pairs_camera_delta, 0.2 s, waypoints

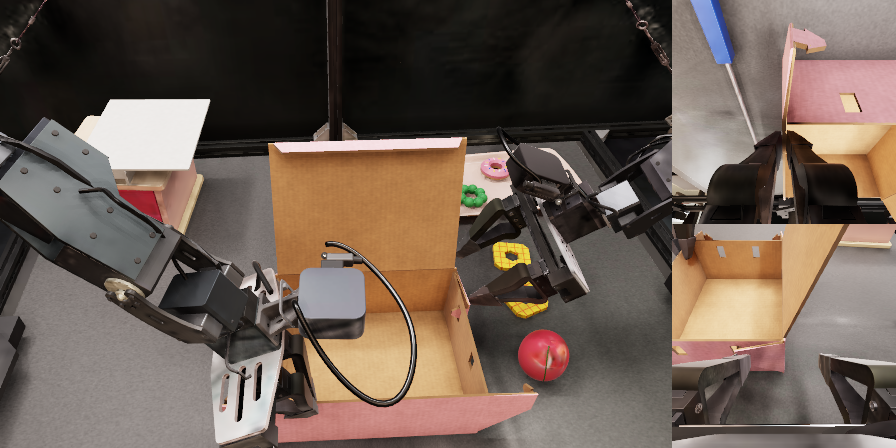R 151 56 617, -80 46 39, -4 -69 72, 63. L -25 162 496, 51 61 61, -5 -68 73, 2. Camera 530, 0 -73 -69

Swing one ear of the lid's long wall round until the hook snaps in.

R: position x=-8 y=+6 z=+5 rotation rx=-0.6 ry=+0.7 rz=-0.7 grip=+1 | L: position x=+0 y=-1 z=+1 rotation rx=+0.0 ry=-0.4 rz=+0.0 grip=-2
